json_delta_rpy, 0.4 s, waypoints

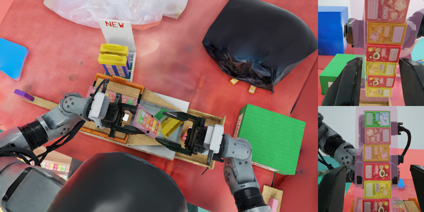R 201 32 248, -20 94 28, 98 21 0, 49. L 192 70 231, 21 -97 15, -98 -21 1, 29. Camera 115 -1 788, 22 11 -97, 46 -89 0

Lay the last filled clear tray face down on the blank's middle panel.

{"right": {"position": {"x": -3.9, "y": 17.4, "z": 3.8}, "rotation": {"roll": -0.6, "pitch": 0.1, "yaw": -0.2}, "grip": 0.61}, "left": {"position": {"x": -0.2, "y": -0.8, "z": 0.5}, "rotation": {"roll": 0.1, "pitch": -0.1, "yaw": -0.1}, "grip": 0.23}}
